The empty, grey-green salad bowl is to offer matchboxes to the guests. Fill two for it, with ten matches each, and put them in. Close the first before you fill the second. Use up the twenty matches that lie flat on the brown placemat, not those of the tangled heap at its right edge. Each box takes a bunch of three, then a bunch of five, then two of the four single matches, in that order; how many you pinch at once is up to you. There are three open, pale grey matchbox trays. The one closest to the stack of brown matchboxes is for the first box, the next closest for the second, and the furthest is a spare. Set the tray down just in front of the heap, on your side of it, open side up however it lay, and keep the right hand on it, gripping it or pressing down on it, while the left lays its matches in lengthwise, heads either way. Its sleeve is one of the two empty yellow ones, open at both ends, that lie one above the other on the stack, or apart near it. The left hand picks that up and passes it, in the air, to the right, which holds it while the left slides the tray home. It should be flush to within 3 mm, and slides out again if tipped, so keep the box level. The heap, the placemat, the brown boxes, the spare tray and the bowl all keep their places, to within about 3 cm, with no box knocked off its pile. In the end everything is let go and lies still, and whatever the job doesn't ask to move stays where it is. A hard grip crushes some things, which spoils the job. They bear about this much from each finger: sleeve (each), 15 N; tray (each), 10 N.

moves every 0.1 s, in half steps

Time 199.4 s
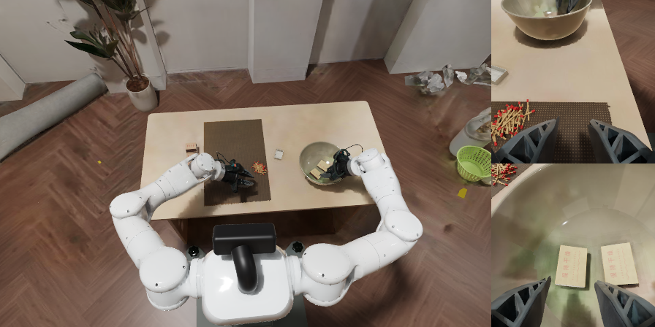C561 R585799409454583532569512571041e611715314 L505791394577563507509501400026e407724331

R548410475517500485500
R544440475510502490500
R534468476505502495500
R524486481
R520490484
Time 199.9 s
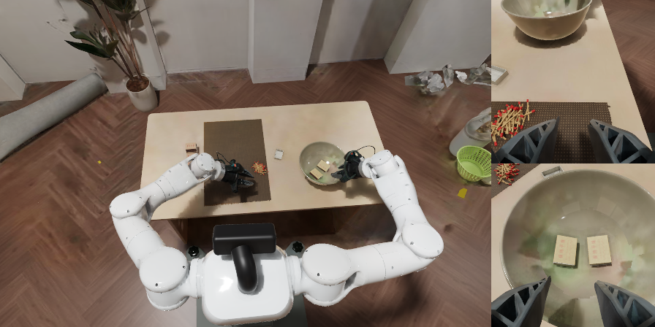C561 R594786403460583539570501571041e617707302 L505791394577563507509501400026e407724331

R515492487
R512492490
R510492490
R510494490
R510494490
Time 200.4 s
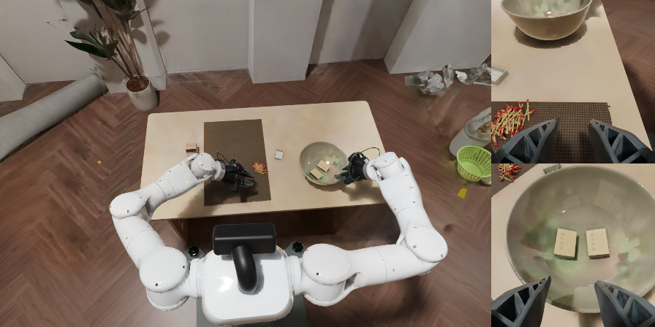C561 R597784400460583539570501571041e618706299 L505791394577563507509501400026e407724331

R508494493
R503496496
hold
hold
hold
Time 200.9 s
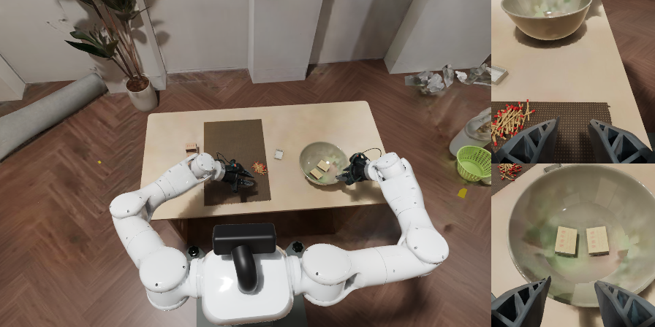C561 R598784399460583538570501571041e618705298 L505791394577563507509501400026e407724331

hold
hold
hold
hold
hold
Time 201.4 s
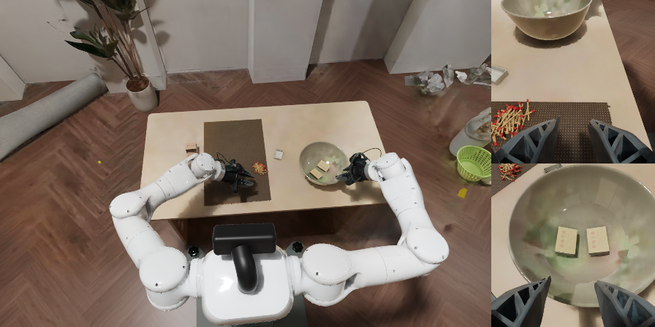C561 R598784399460583538570501571041e618705298 L505791394577563507509501400026e407724331

hold
hold
hold
hold
hold
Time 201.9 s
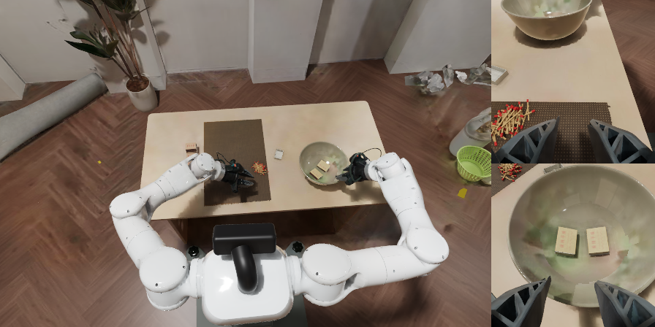C561 R598784399460583539570501571041e618705298 L505791394577563507509501400026e407724331

done
